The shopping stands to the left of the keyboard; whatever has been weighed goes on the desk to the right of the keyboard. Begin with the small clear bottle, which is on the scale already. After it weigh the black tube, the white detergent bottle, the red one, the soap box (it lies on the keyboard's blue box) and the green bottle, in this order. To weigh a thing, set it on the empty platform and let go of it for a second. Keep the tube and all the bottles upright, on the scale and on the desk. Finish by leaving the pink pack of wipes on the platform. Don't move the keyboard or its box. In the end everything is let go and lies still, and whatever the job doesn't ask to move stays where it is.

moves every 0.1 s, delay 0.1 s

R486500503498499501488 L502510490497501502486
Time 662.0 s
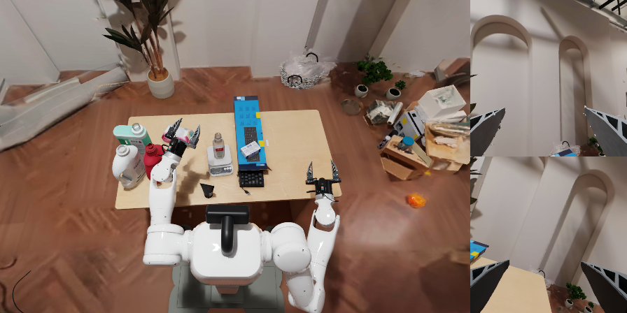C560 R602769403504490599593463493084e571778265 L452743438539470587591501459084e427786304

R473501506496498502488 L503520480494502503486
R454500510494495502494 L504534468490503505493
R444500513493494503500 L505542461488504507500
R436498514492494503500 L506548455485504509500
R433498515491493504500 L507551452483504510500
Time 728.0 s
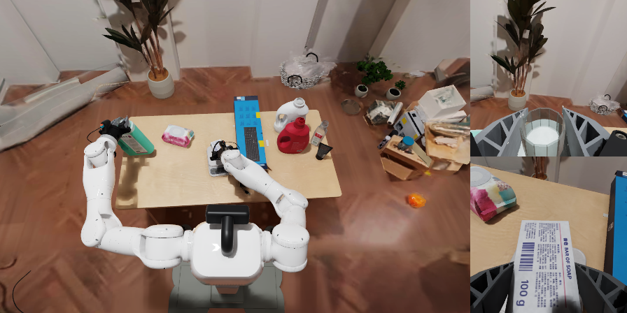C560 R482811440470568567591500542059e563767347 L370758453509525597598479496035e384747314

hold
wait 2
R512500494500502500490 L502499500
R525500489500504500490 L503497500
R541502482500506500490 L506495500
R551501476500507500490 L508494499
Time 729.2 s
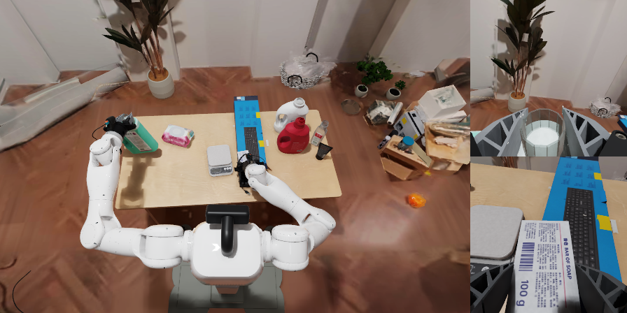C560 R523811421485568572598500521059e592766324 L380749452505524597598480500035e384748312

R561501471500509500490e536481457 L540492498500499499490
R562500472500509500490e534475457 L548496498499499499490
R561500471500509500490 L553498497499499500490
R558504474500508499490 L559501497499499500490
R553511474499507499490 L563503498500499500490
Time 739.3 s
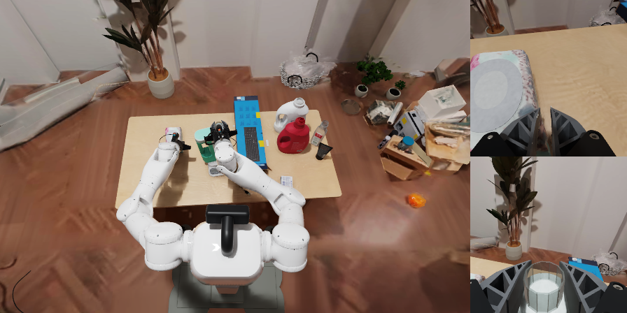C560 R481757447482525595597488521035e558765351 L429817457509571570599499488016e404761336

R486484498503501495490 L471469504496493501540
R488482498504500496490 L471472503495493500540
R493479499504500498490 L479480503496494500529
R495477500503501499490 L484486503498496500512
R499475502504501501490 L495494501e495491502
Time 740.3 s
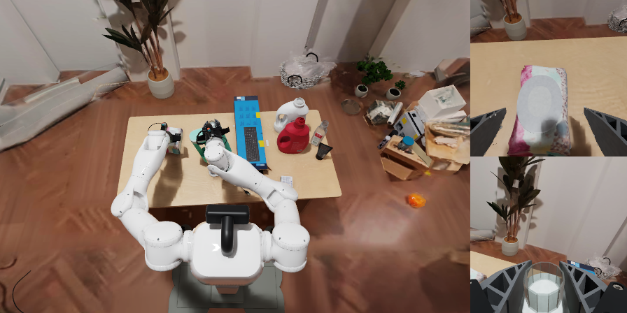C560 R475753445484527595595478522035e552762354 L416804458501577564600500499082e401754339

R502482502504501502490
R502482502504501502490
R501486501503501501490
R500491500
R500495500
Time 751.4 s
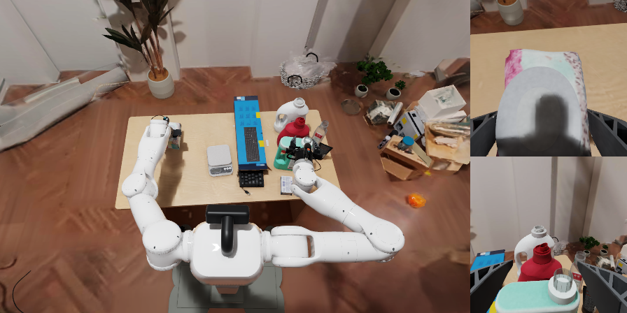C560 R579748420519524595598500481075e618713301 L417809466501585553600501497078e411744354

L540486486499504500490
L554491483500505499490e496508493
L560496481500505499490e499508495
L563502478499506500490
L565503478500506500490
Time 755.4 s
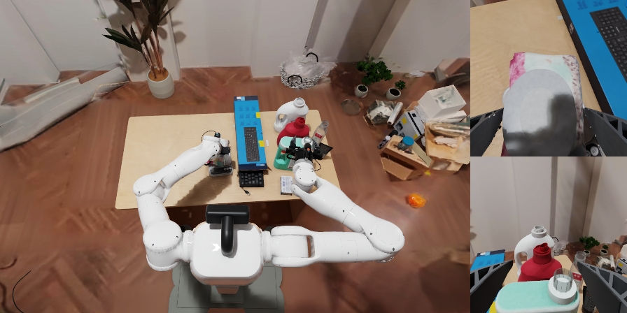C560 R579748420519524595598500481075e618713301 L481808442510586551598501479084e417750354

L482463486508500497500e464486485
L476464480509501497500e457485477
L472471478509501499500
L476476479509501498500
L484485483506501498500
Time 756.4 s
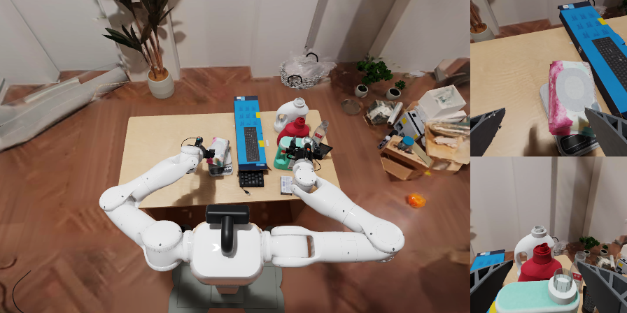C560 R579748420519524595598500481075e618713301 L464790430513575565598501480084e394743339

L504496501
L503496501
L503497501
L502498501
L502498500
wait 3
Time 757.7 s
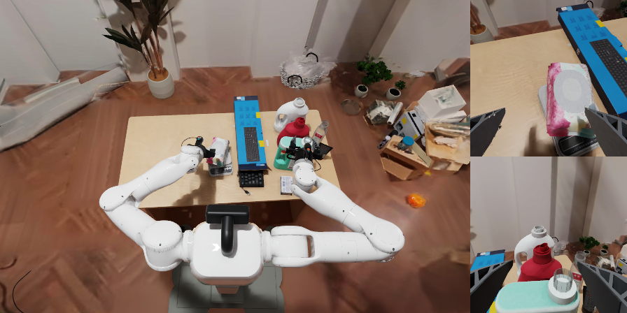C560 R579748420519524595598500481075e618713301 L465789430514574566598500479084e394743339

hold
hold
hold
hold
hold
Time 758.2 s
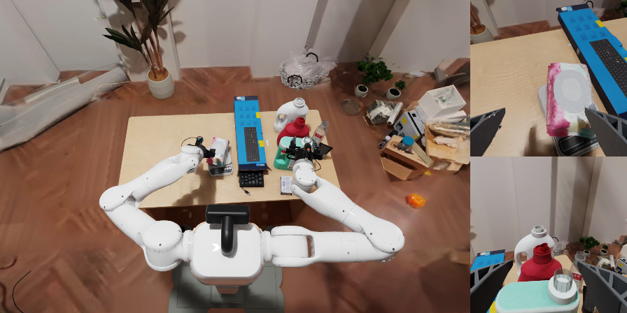C560 R579748420519524595598500481075e618713301 L465789430514574566598500479084e394743339

done
